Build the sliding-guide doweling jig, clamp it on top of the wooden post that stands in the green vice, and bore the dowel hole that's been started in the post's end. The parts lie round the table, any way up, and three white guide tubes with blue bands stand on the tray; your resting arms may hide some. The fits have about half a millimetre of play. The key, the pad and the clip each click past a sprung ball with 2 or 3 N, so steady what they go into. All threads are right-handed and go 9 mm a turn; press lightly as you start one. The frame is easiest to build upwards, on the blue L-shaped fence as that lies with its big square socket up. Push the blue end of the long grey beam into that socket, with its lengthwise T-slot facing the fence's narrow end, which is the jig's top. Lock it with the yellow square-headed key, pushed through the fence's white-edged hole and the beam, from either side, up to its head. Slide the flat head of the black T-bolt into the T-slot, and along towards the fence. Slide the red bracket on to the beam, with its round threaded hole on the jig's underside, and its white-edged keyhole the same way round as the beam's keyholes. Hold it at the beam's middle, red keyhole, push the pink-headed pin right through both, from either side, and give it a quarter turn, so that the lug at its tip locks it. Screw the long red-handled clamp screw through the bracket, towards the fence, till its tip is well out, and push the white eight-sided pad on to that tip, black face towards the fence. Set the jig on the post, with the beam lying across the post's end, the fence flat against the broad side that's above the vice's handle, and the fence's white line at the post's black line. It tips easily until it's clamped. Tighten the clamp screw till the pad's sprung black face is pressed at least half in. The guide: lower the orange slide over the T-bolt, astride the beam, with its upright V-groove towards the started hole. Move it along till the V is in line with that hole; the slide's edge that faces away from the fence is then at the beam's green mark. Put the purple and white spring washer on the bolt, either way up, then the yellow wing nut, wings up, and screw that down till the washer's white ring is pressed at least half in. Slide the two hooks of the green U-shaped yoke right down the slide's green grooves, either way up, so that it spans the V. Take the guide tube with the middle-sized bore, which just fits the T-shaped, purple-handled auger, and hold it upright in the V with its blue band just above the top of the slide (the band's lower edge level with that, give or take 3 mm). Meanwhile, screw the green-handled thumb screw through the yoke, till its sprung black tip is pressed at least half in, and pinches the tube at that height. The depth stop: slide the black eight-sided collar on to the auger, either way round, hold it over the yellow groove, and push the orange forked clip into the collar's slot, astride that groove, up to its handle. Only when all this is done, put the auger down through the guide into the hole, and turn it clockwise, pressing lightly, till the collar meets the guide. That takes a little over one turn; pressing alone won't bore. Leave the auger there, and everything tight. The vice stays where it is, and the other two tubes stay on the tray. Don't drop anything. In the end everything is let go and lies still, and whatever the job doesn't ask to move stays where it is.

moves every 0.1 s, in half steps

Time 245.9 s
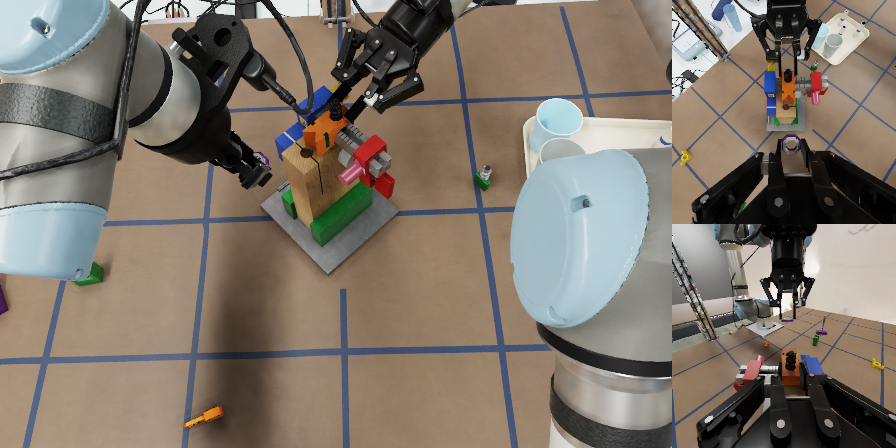C565 R497638352433538437432501573028 L472631329525594524568500427031

R491506508
R493506507
R495506503
R495504503
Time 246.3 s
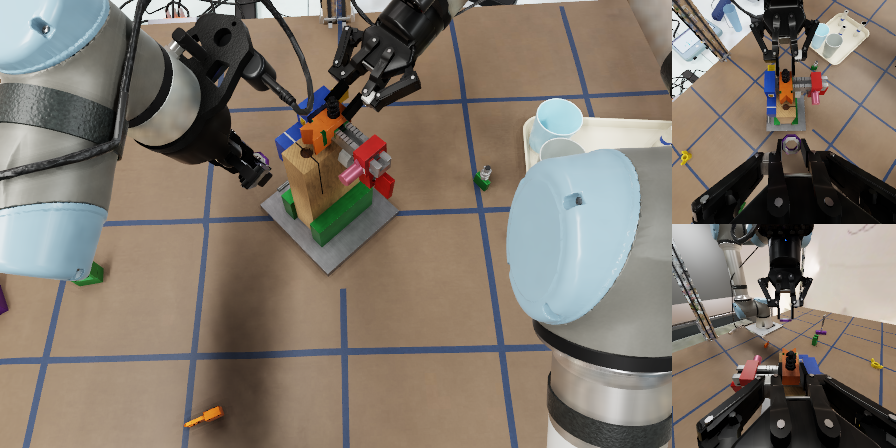C565 R497638353433538437432501573028 L472631329525594524568500427031

R497504502
R498504501
R498504501
R498506501
R498506501
R498506501
R498506501
R497508499
R497510499
R497510499
R497512499
R497512499
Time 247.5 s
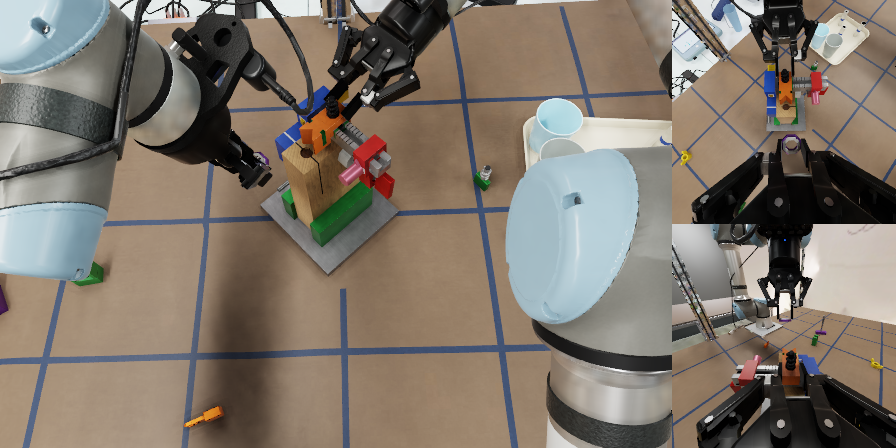C565 R496638353433538437432501573028 L472631329525594524568500427031

R500500500
hold
hold
hold
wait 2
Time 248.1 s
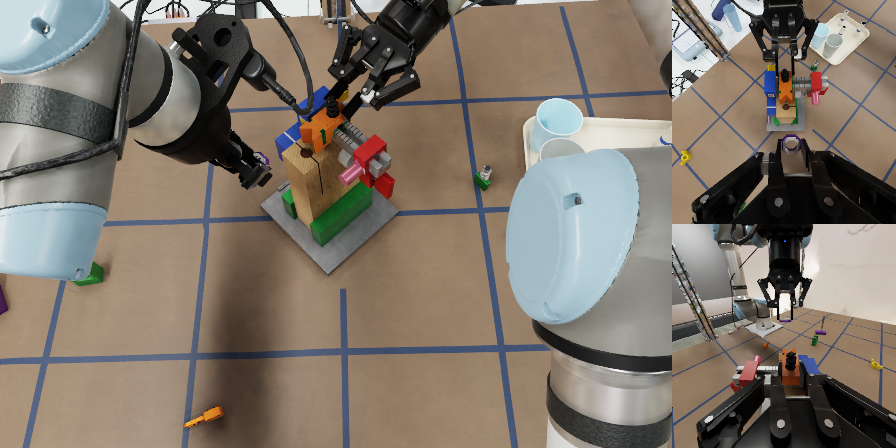C565 R496637353433538437432501573028 L472631329525594524568500427031

R500504500
R500504500
hold
hold
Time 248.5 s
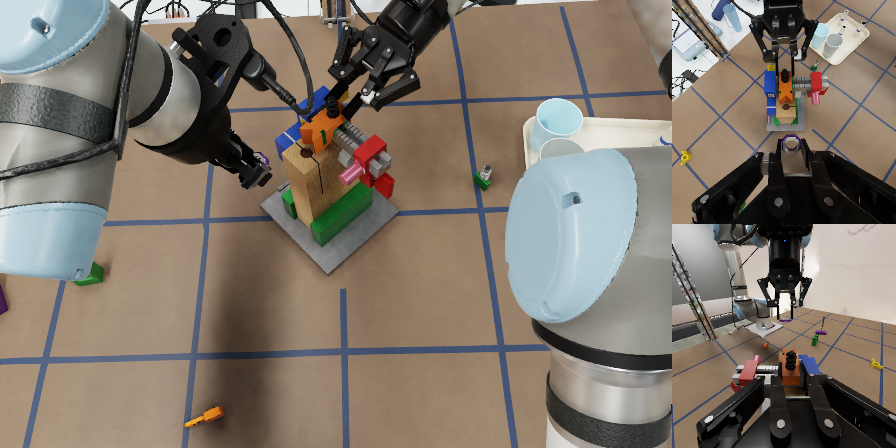C565 R496638353433538436432501573028 L472631329525594524568500427031

hold
hold
R500500500500500500514
R500500500500500500505
R500500500500500500505
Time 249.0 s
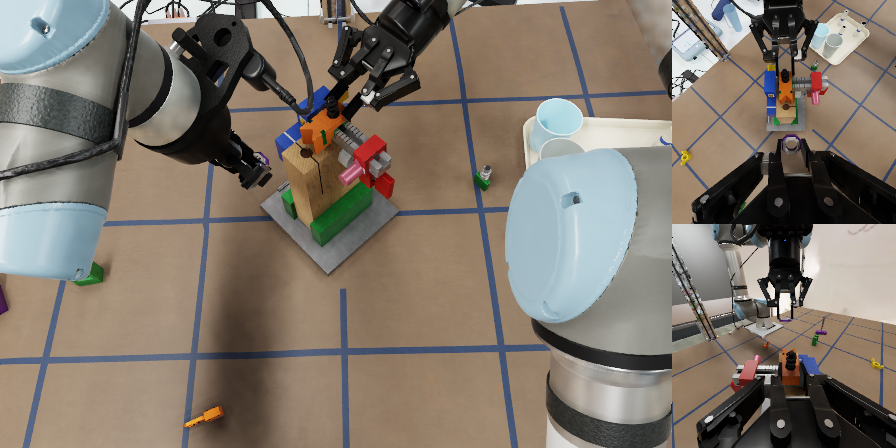C565 R497638353433538436431501573029 L472631329525594524568500427031

R500500500500500500505
hold
hold
hold
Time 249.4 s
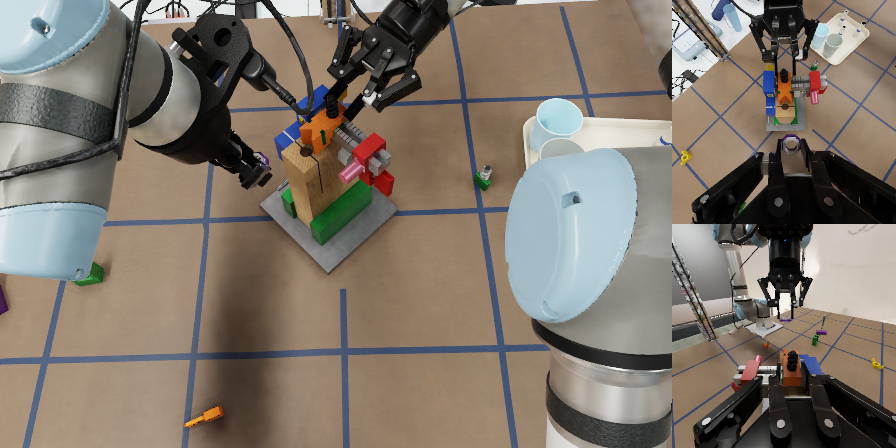C565 R497638353433538436431501573033 L472631329525594524568500427031

hold
R506496506 L515494516495500503490
R513494513 L531488532491500508490
R535488534 L565472569479502519490
R557482553 L592460599468502528490
R575488558507498493500 L606454612464502533490
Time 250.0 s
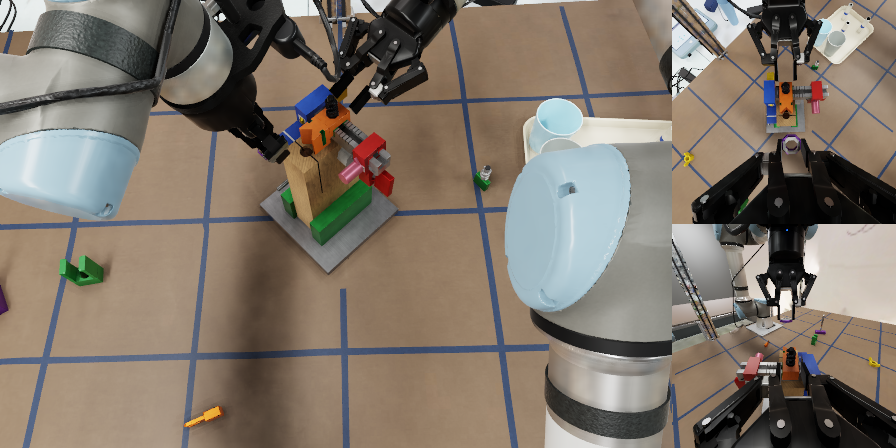C565 R500637357433538436431501573033 L479628336519597516568499427031

R586496558514494486500 L611456616463502534490
R604526544524490472500 L599466602468502531490
R619552531536486460500 L587478588472502526490
R640584515547486445500 L565500565482502519490
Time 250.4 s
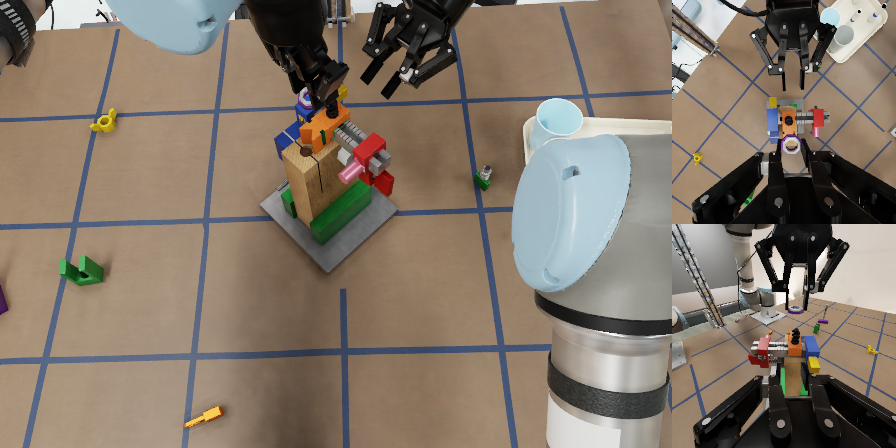C565 R511640362440550438429502570033 L491624349506600502568498426031

R656602504559488434500 L546520544489500512490
R668618496567496424500 L528528527494500506490
R675628492571504419500 L515528516
R678632490577514418500 L508522509
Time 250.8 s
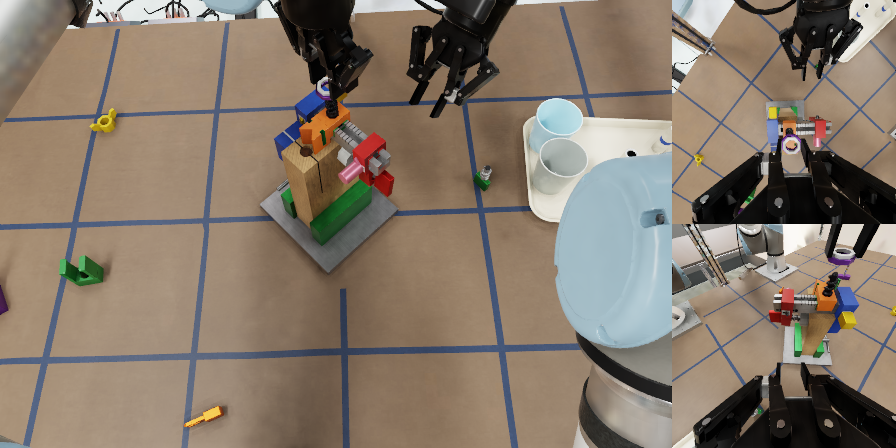C565 R530654362461579453427505568033 L495626353502600499568498426031

R680632489579522416500 L505514504
R665626489578528422500 L504508502
R653620488575532429500 L503506501
R616604490558528447500 L503504501
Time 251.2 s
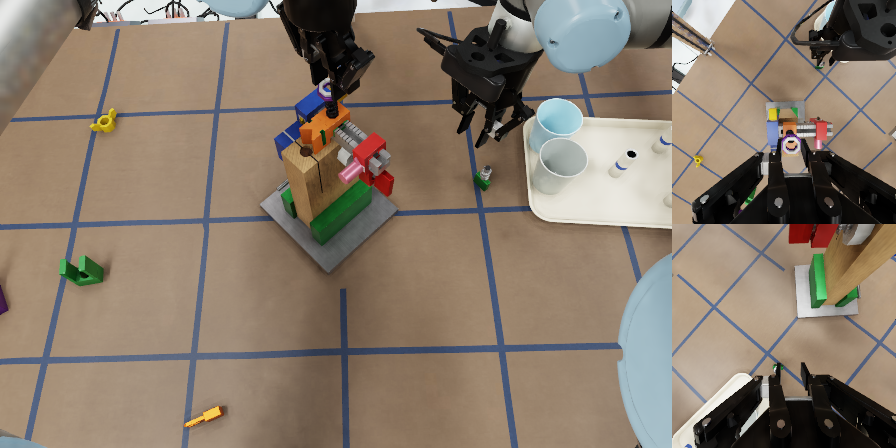C565 R550671361488598484436505577033 L495627354502600499568498426031

R585592491543522464500 L501504502
R550572493527514480500
R528556496517508489500
R517536496508504494500
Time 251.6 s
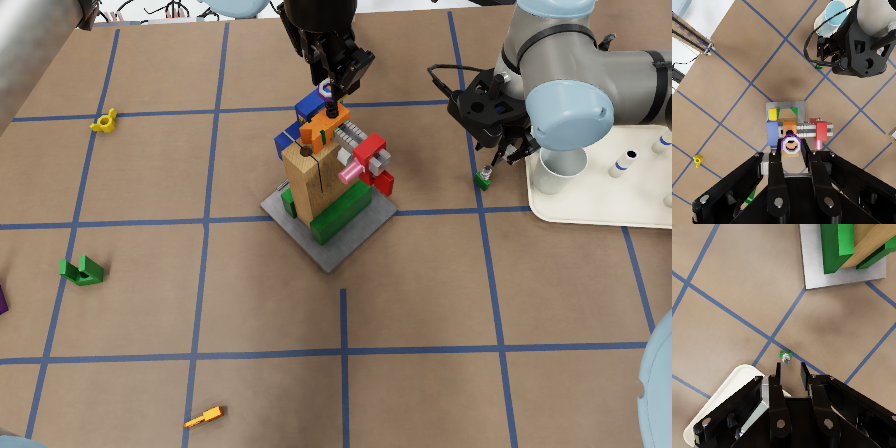C565 R558680361499600499442500581033 L495627354502600499568498426031

R509522499
R506512498
R504508499
R504504499
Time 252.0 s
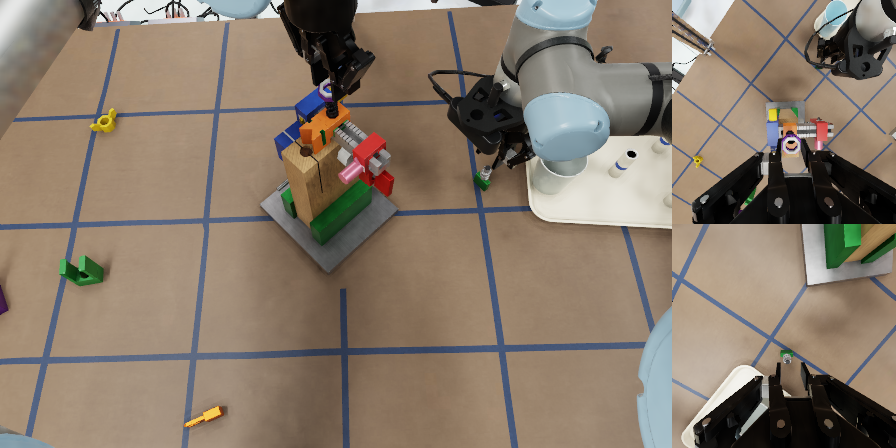C565 R559682361500600500442500582033 L495628354502600499568498426031

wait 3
L499502498
hold
L499504498
L499506498
L499506498
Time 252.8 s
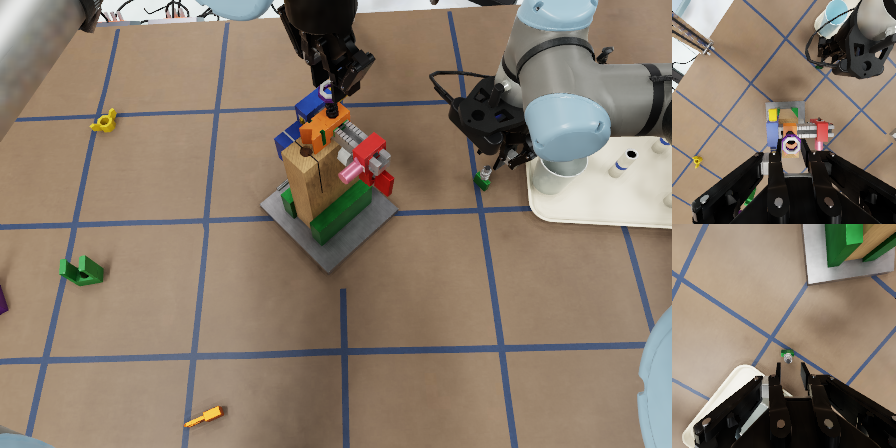C565 R559682361500600500442500582033 L495628354502600498568497426031

L499506498497500499490
L499506498
L499506498
L500508500
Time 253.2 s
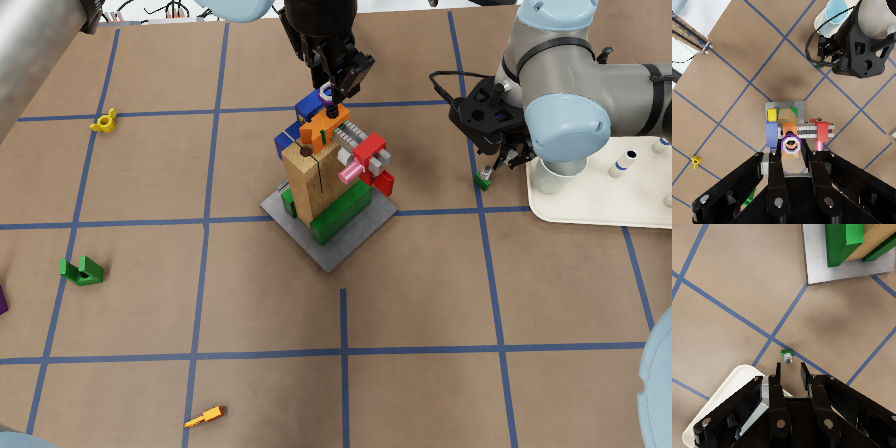C565 R559682361500600500442500582033 L495629354502600498568497426031

L498508501
L500508500
L500506500
L500508500
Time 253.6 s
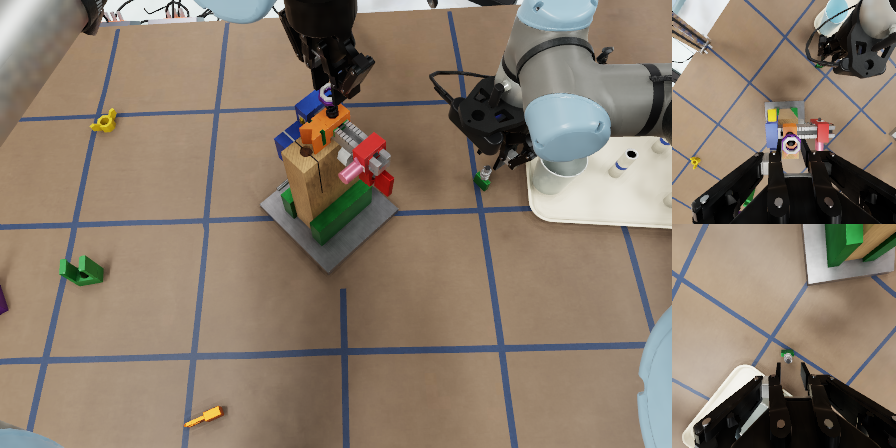C565 R559682361500600500442500582033 L495630354502600497568497427031

L500508500
L500508500
L499508498
L499508498
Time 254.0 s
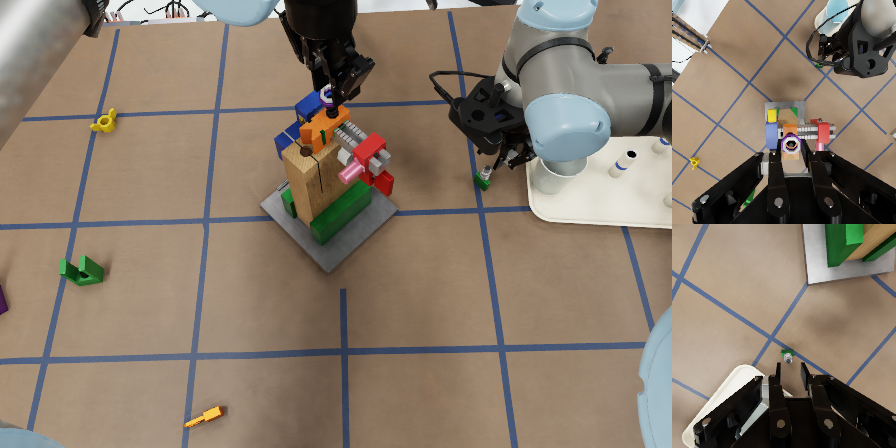C565 R559682361500600500442500582033 L495630354502600497568497427031

L499508498
L499508498
L500508500
L500506500
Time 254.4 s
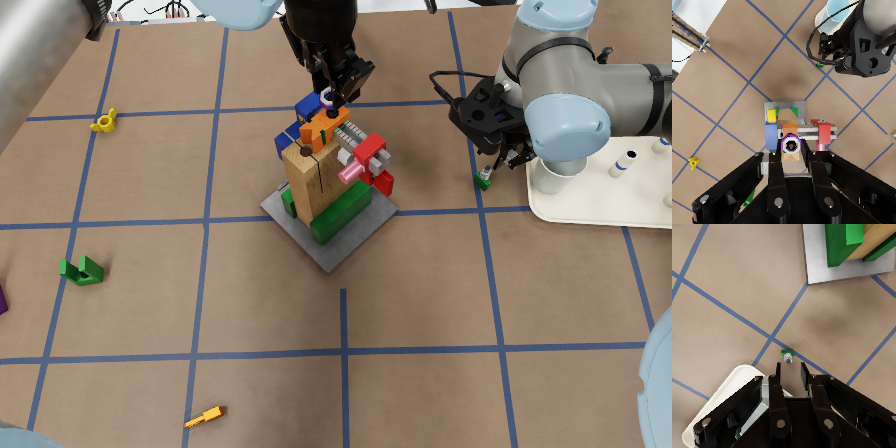C565 R559682361500600500442500582033 L495631354502600497568497427031

L500506500
L500508500
L499508498
L499510498
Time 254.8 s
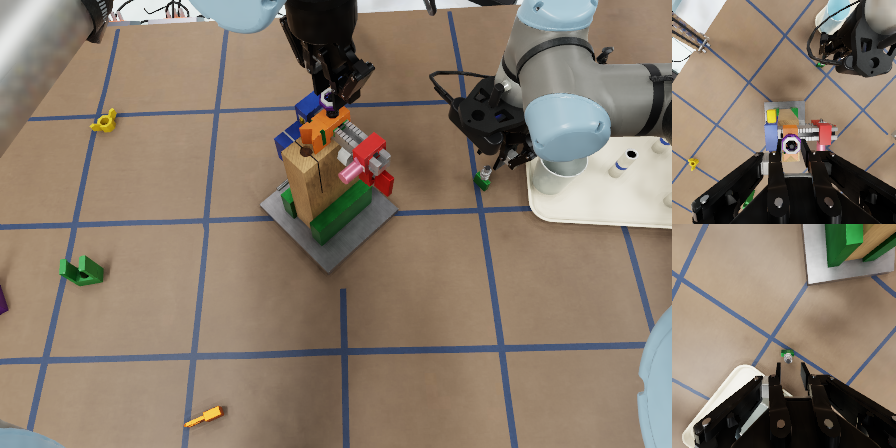C565 R559682361500600500442500582033 L495632354502600497568497427031

L499510498
L499506498
L499506498
L500506500
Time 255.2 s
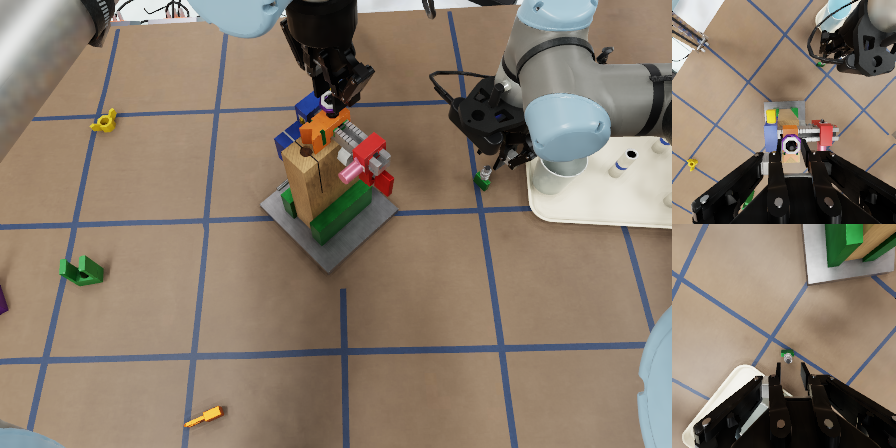C565 R559682361500600500442500582033 L495633354502600497568496427031

L500506500
L500506500
L499508498
L499508498
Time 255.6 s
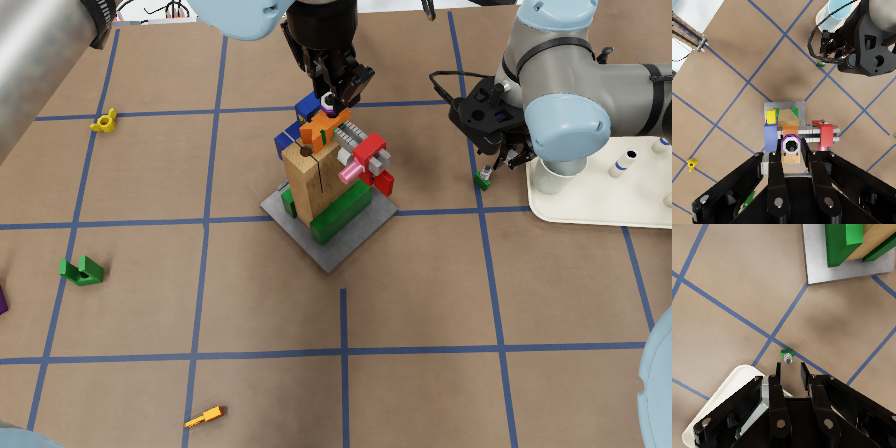C565 R559682361500600500442500582033 L495634354502600497568497427031

L499510498
L499508498
L500508500
L500508500
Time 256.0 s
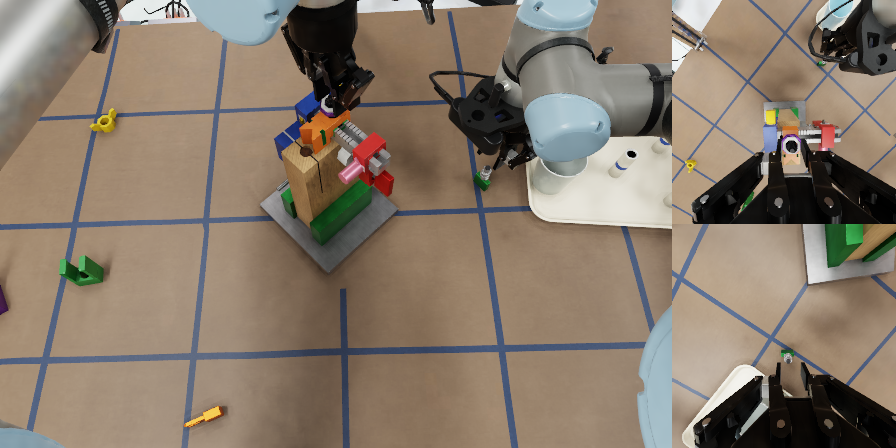C565 R559682361500600500442500582033 L495635354502600497568496427031

L500508500
L500508500
L499510498
L499510498
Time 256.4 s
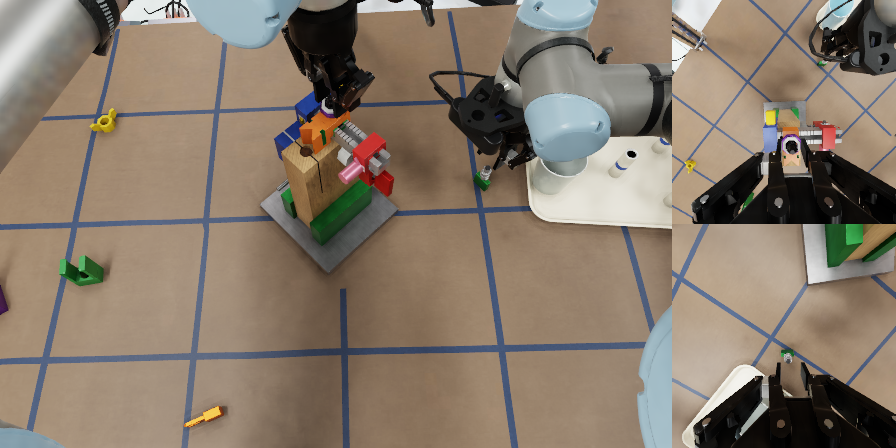C565 R559682361500600500442500582033 L495636354502600497568497427031

L499510498
L499508498
L499508498
L500506500
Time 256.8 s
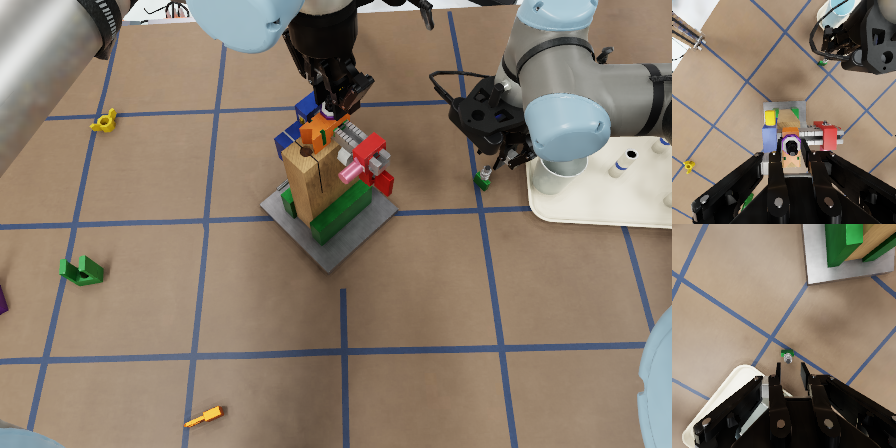C565 R559682361500600500442500582033 L495637354502600497568496427031

L500506500
L500504500
L500504500
hold
L500500500
hold
L499498498
hold
L498496497
L498496497
L498496497500500500514
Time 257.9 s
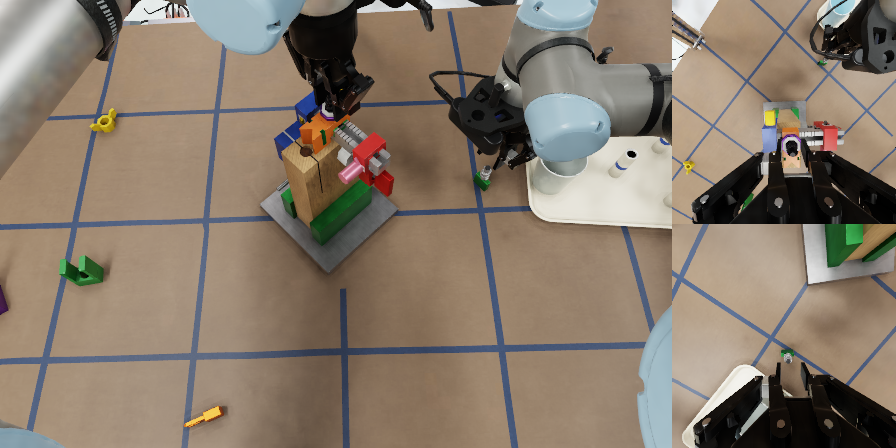C565 R559682361500600500442500582033 L495637354502600497568496427031

L499496498500500500512
L499496498500500500512
L499496498500500500512
L497496499500500500512
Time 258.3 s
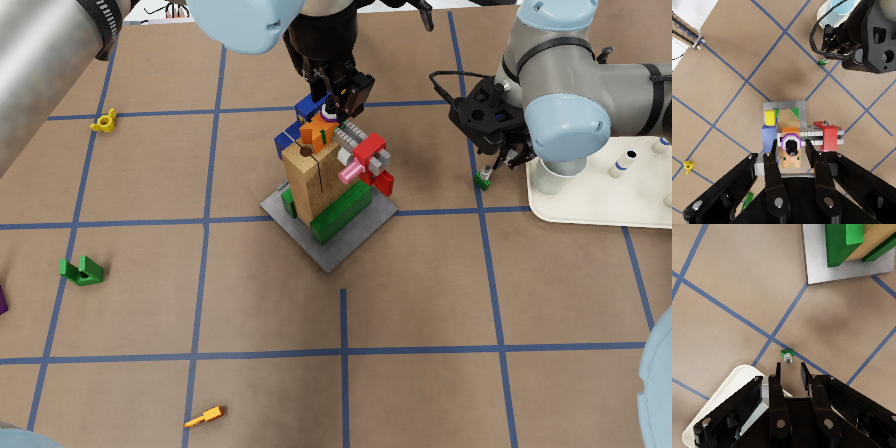C565 R559682361500600500442500582033 L495637354502600497568496427043

L497496499
L497496499
L497496499
L499496498
hold
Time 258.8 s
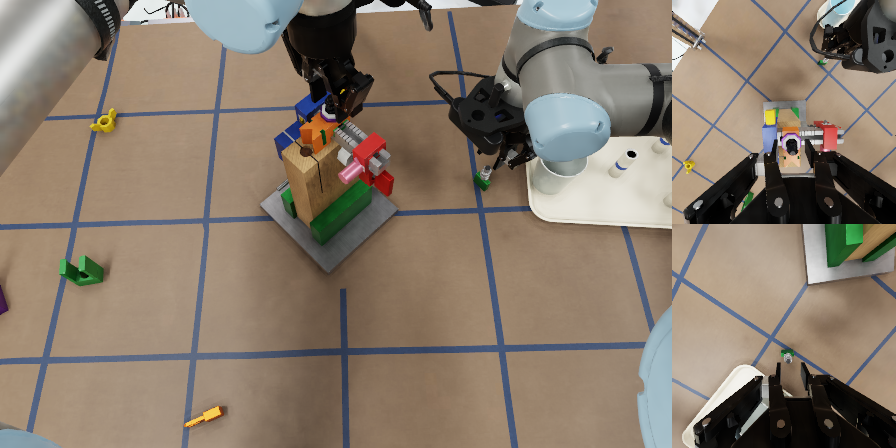C565 R559682361500600500442500582033 L495637354502600497568496427043

hold
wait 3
L501490502
L501478502
L499450503
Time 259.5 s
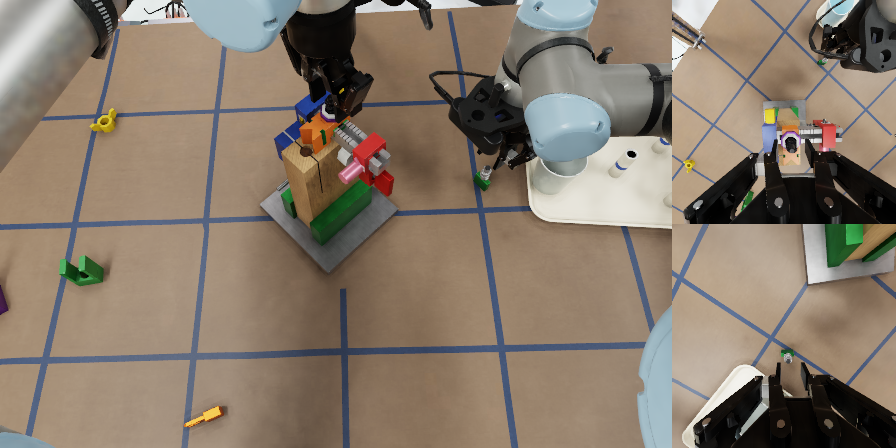C565 R559682361500600500442500582033 L495636353502600497568496427043

L499424506
L494416506
L488414508
L465442516
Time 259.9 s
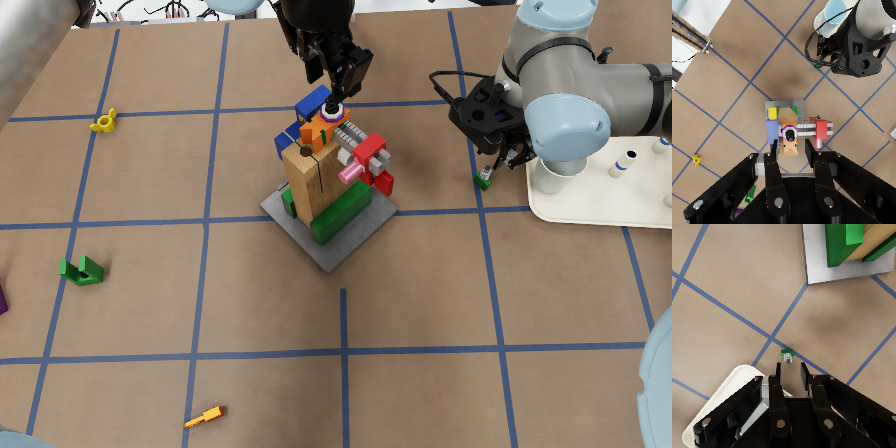C565 R559682361500600500442500582033 L494626354502600497568496426043

L446468524
L415504535500498500500
L393530545501496502500
L365556554
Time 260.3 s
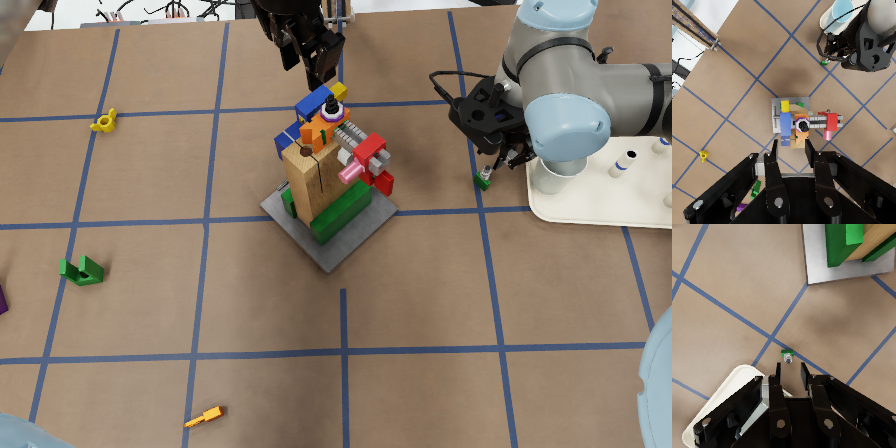C565 R559682361500600500442500582033 L485625357502600497568496427043

L343576561503494501500
L328588566503494501500
L317596568503494501500
L313600569
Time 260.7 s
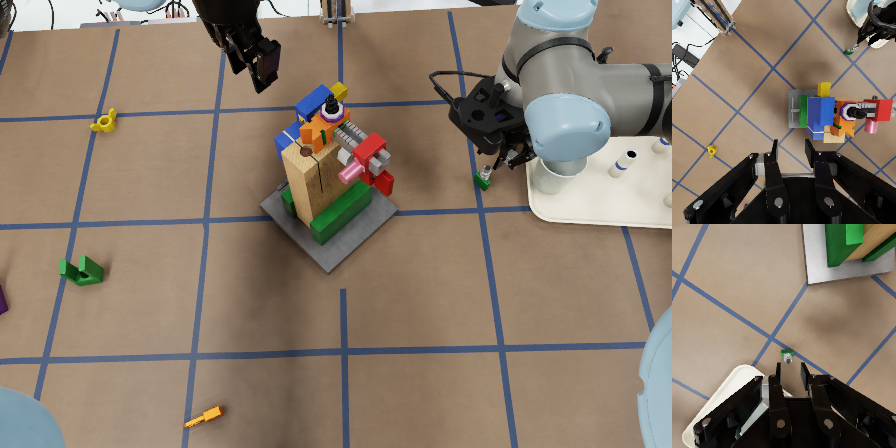C565 R559682361500600500442500582033 L466635365502600498570497429043

L311602570501494502500
L310604571
L310608571501494502500
L308608572
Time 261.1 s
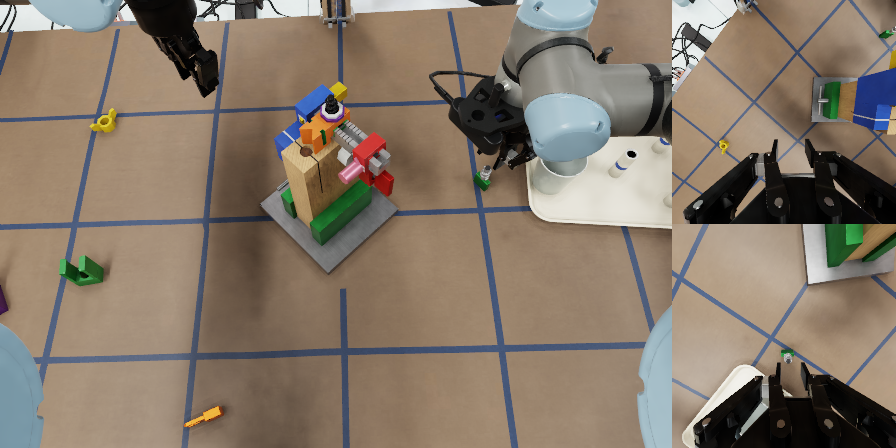C565 R559682361500600500442500582033 L443647373501600499572498430043

L307608571501494502500
L307608571
L307610571501494502500
L307610571
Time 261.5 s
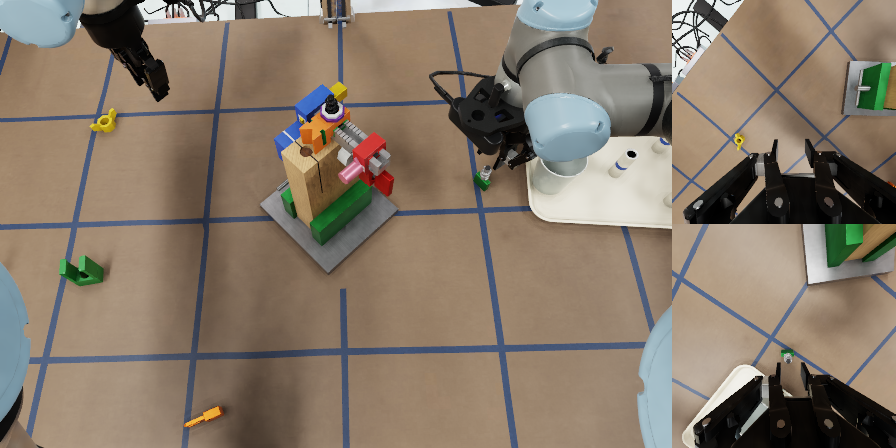C565 R559682361500600500442500582033 L420660382501600499573499432043

L307610571501494502500
L310606571501494502500
L312604572501494502500
L331600564
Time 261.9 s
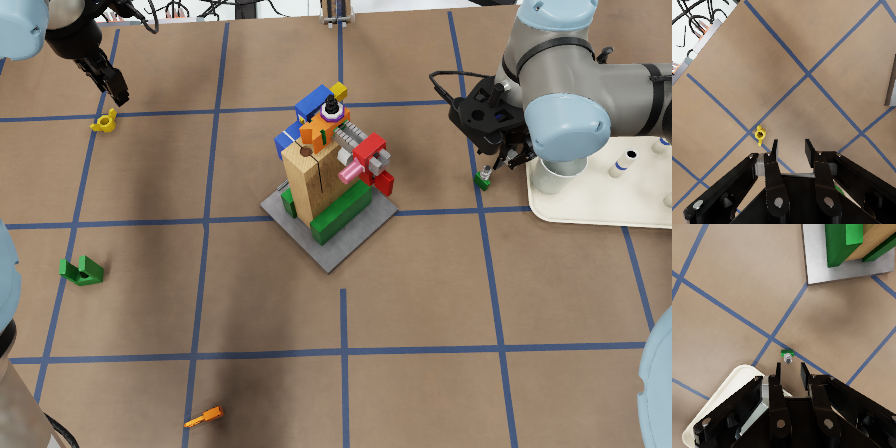C565 R559682361500600500442500582033 L397672390500600499575499434043

L348596557
L386590545
L416586532500498500500
L448574520
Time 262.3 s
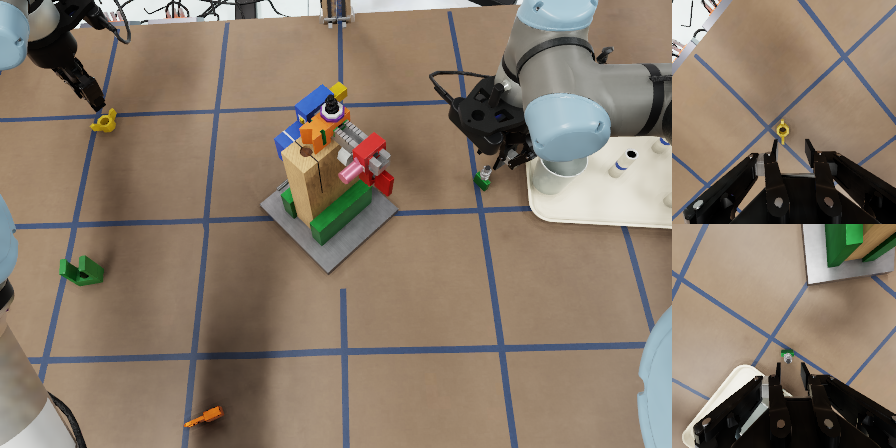C565 R559682361500600500442500582033 L382683396500600499575500434043

L470562513
L484544508
L492528506
L497518502
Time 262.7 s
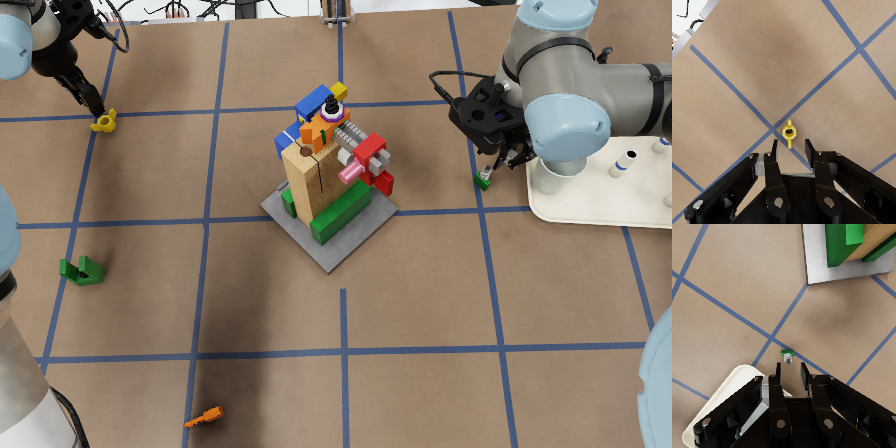C565 R559682361500600500442500582033 L380688397500600500576500435043

L498512501
L498508501
L500504500
hold
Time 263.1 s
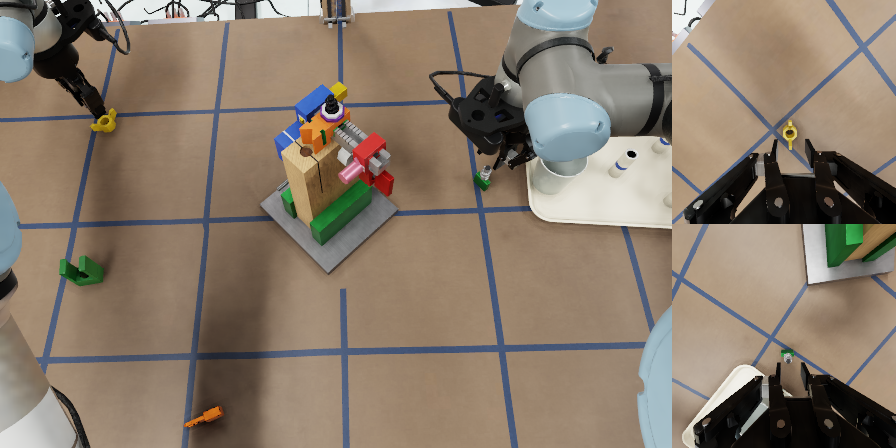C565 R559682361500600500442500582033 L380690397500600500576500435043

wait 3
R499514498500498500500 L500514500
R499526498499496498500 L500528500
R501550497 L501552502
R501572494499494498500 L501570502502502499500
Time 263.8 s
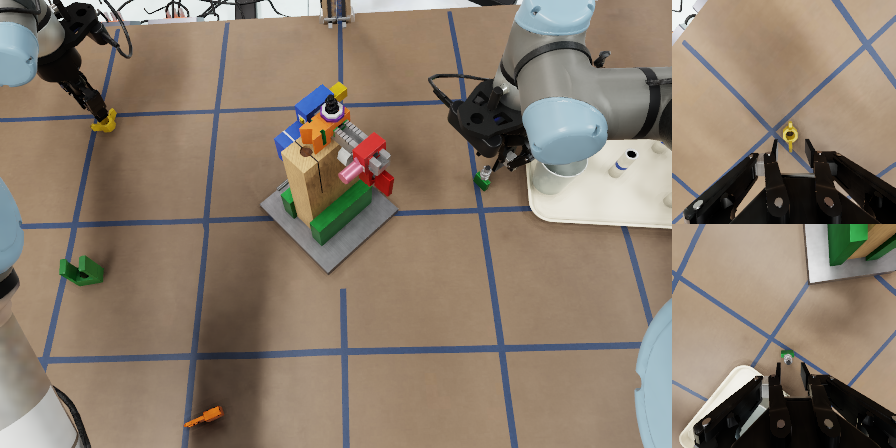C565 R559685361500600500442500581033 L380693397500600500576500435043

R501572494 L501570502
R501568494 L501564502
R499552496 L501548502
R501538497 L501534502
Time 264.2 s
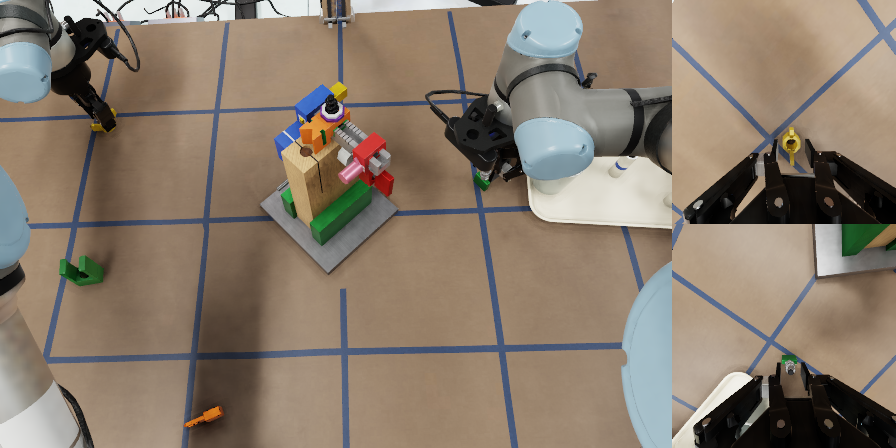C565 R559692360501600500440500580033 L380700397500600500575500434043

R501526497500500500467 L500522500500500500460
R501516497500500500467 L500512500500500500460
R501510497500500500467 L500506500500500500460
R501506497
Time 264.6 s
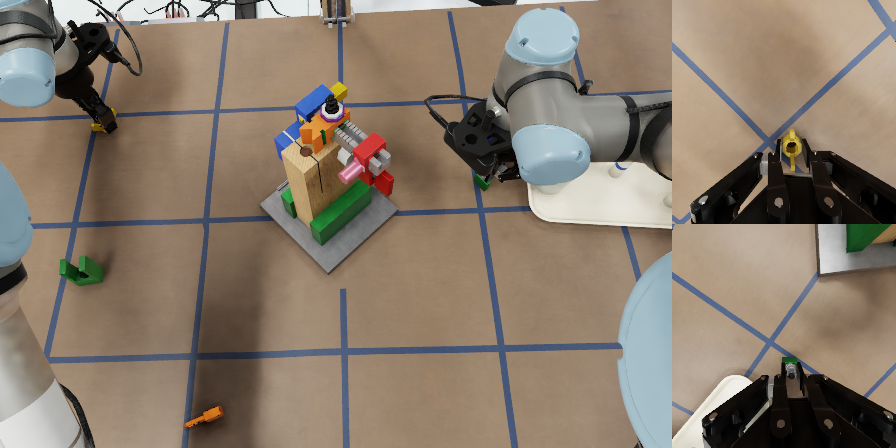C565 R559694360501600500440500580018 L380702397500600500575500434031

R499506498500500500481 L500502500500500500467
R501504497500500500482 L500502500500500500472
R501504497499500498482 L500502500500500500472
R501504497499500498482 L500502500500500500472
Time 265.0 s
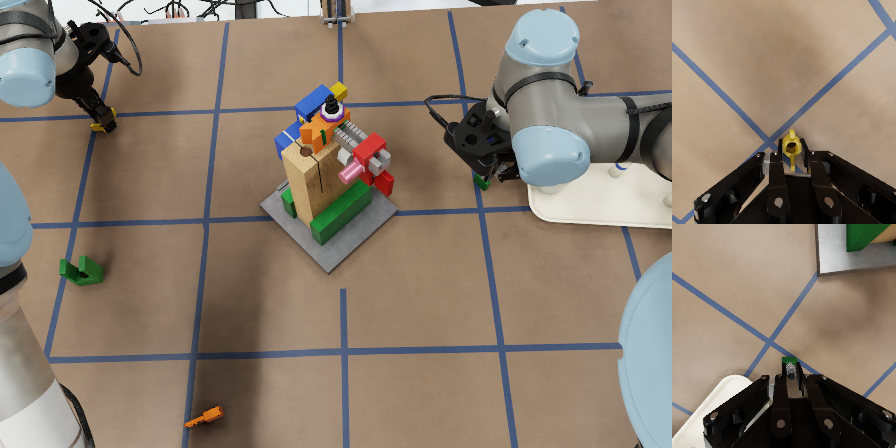C565 R559694360501600501440500580017 L380702397500600500575500434028

R501504497
R501504497
R501504497
R499504498
R499494498 L500488500
R499484498 L502476499
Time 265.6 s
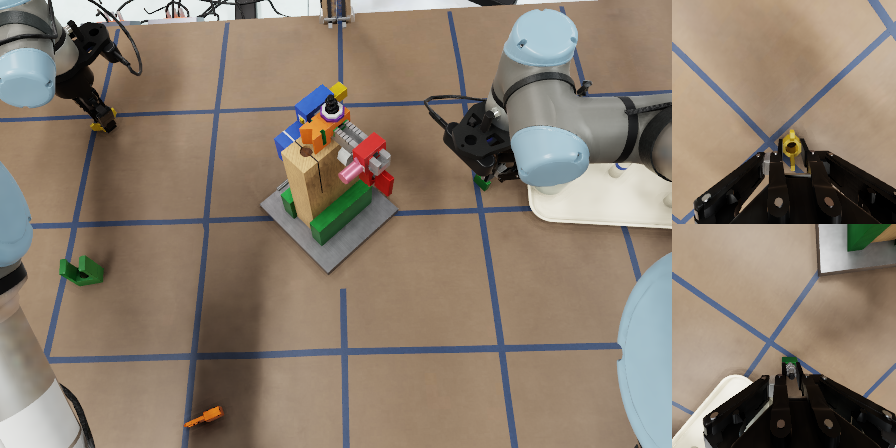C565 R559694360501600501440500580017 L380702397500600500575500434028

R499446498 L501440497
R500410500 L499404498
R492382496505516511490 L515382497501460502490
R484370491509532521490 L532374491501420502490
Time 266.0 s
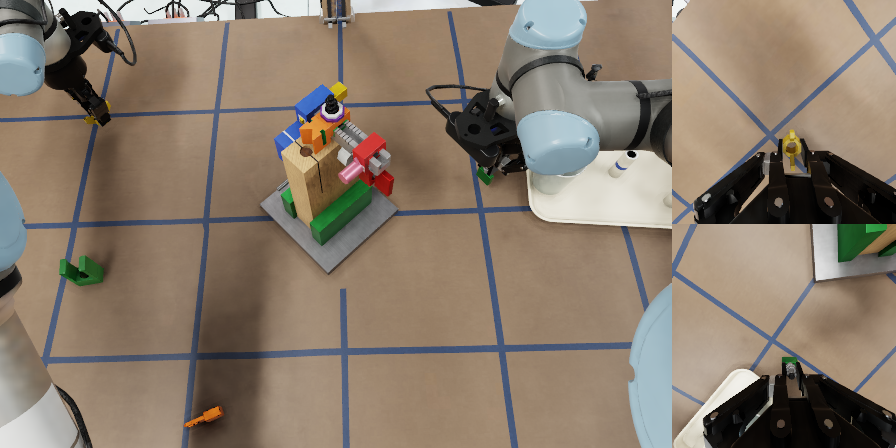C565 R559686359500600500442500581017 L380694397501600500578499438028

R461368471513564542490 L561382479501376502490
R442370452518590560490 L584390471501346502490
R419378429515608577490 L603402463501328502490
R404380417513618588490 L615412457501318502490
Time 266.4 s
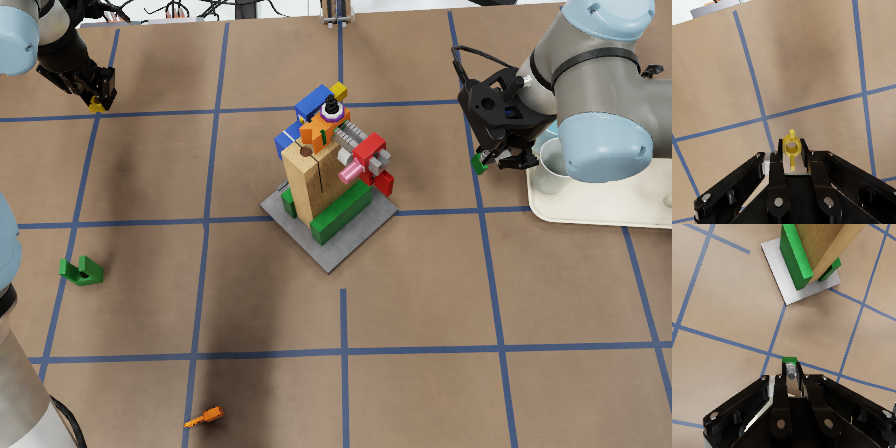C565 R553671354480597510473484595017 L388682394500600500599500488028

R393382408505618598490 L625416453499310503490
R387384402498614605490 L630416450499302503490
R388392407490602605490 L638416447499294503490
R391398412486590603490 L644414445499286503490
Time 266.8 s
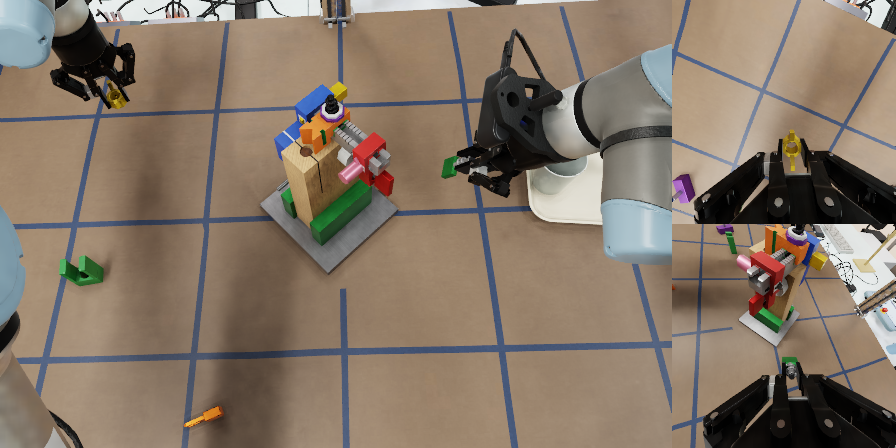C565 R539657343451582528528484595017 L400674389499600499586501551028

R403422433488564580490 L649410442499276503490
R414442449490544557490 L655408440499268503490
R436464468494524535490 L660404437499260503490
R452478482496512519490 L666402435499250503490
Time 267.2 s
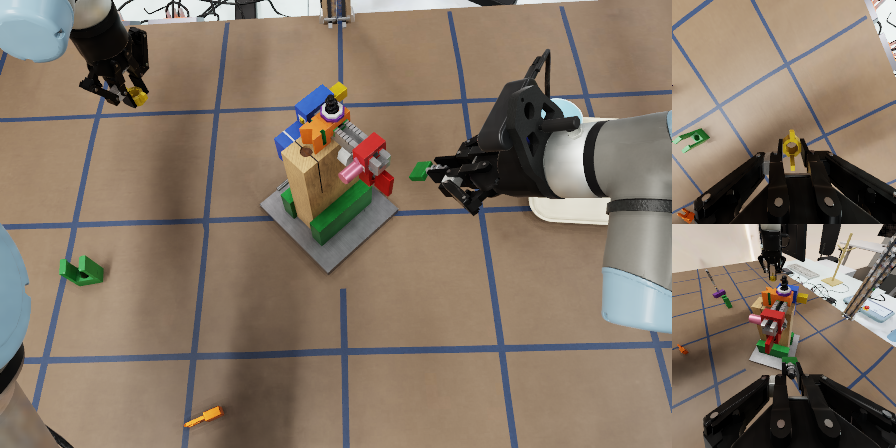C565 R529650337437568538550499586017 L413668385499600498538502592028

R467488491498506511490 L674398433499242503490
R481494496 L679396429499234503490
R489496498 L685392428499224503490
R494498499 L690390424498216504490
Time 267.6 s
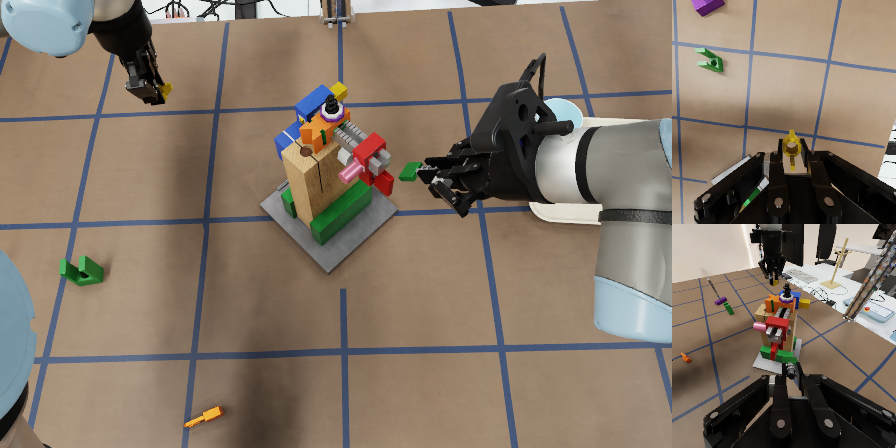C565 R526649336436566538552501585017 L425661380499600497475502597028

L696386423498208504490
L701382419498198504490
L707378418498190504490
L712374417499180506490
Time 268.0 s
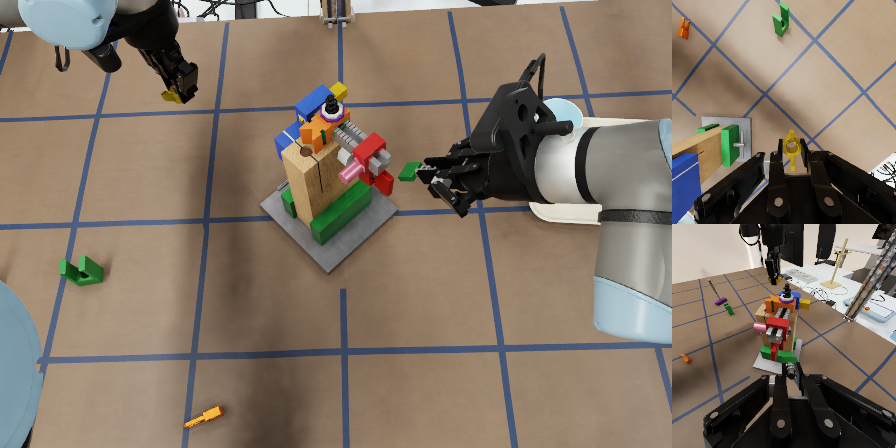C565 R526649336436566538552501585017 L437654376500600497422502562028

L718370416497172507490
L724366414497162507490
L729364411497154507490
L736360408497144507490
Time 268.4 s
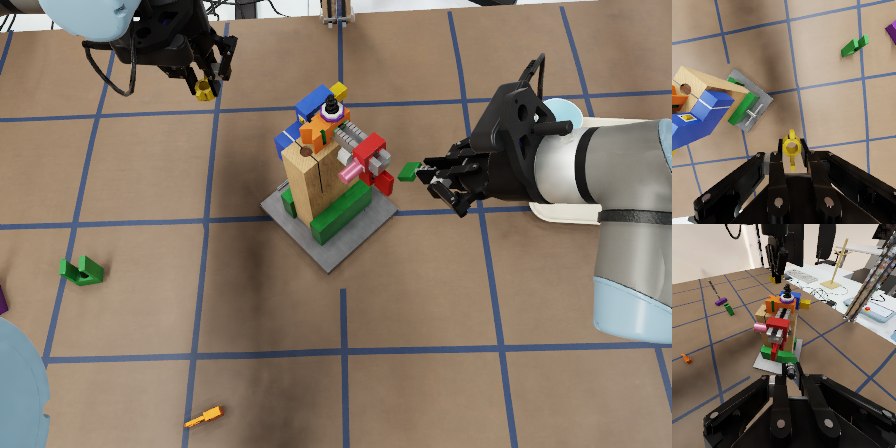C565 R526648336436566538552501585017 L450648371501600496400501503028

L741356405497136507490
L748352403496126508490
L751352401496120508490
L754350398497116509490
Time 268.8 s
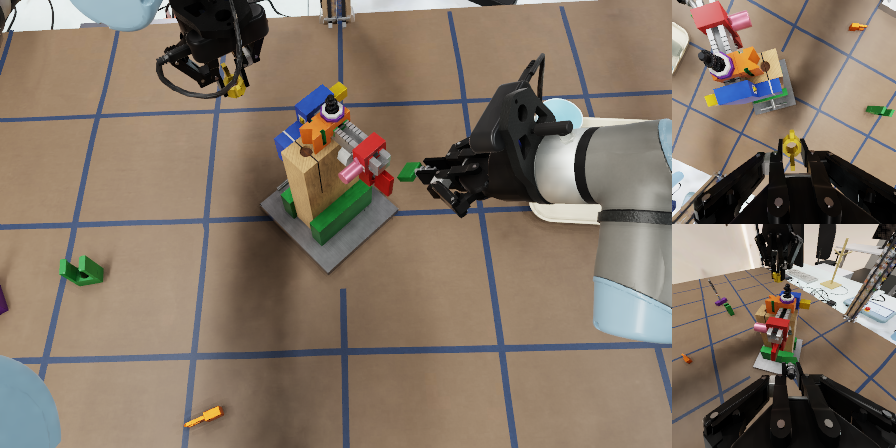C565 R526649336436566538552501585017 L462641367502600497418500443028

L750358399497126509490
L744366401497136509490
L725390408497172507490
L705414414497208507490
